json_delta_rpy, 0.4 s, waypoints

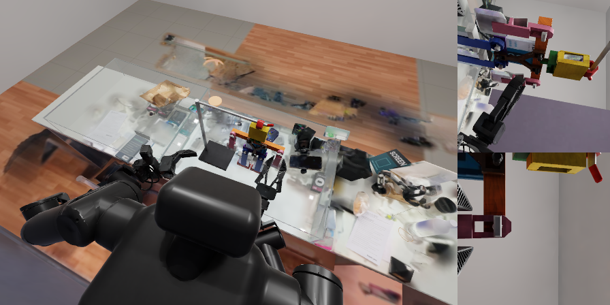R 436 -96 209, 95 -2 32, -2 -100 0, 35. L 307 200 174, 46 -89 10, -88 -44 17, 103. Camera 22 -66 894, 46 21 -86, 41 -91 0

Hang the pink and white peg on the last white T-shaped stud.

{"right": {"position": {"x": -20.2, "y": 0.5, "z": -6.9}, "rotation": {"roll": 0.0, "pitch": 0.1, "yaw": 0.0}}, "left": {"position": {"x": 0.1, "y": 0.1, "z": -0.1}, "rotation": {"roll": 0.0, "pitch": 0.0, "yaw": 0.1}}}
